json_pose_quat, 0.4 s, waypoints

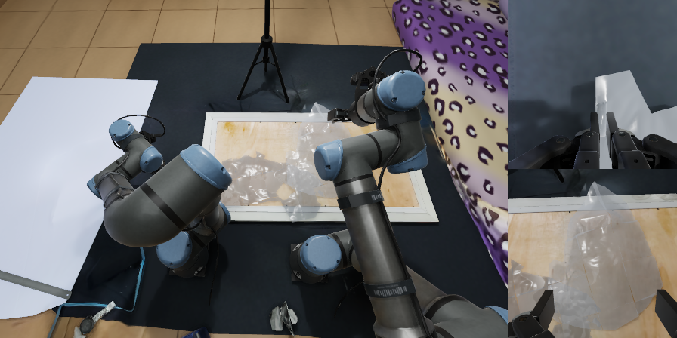R 369 -303 424, 47 0 -88, 0 -100 0, 88. L 328 419 90, 0 0 -100, 11 -99 0, 8. Camera -137 -40 1051, 46 3 -89, 4 -100 -1
{"right": {"position": [0.369, -0.303, 0.424], "rotation": [0.001, 0.970, 0.000, 0.243], "gripper": 0.088}, "left": {"position": [0.328, 0.419, 0.090], "rotation": [0.001, -0.998, -0.055, 0.000], "gripper": 0.008}}

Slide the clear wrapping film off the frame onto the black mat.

{"left": {"position": [0.314, 0.431, 0.088], "rotation": [0.001, -0.998, -0.059, 0.001], "gripper": 0.000}}
